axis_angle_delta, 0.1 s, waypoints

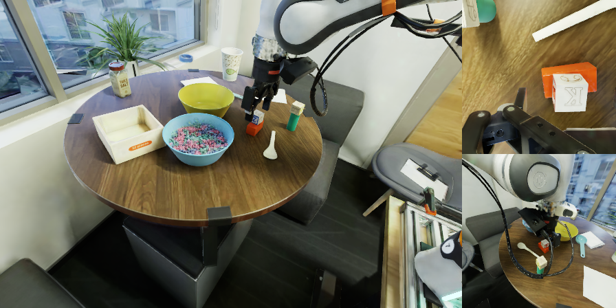R 610 -32 51, 0 1 -100, 12 99 1, 88. Camera 407 514 394, 34 -67 -66, -85 -52 10

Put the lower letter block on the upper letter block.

position: 0.1 -0.1 0.0; rotation: -0.82 0.58 -0.02 0.7; gripper: 8.8
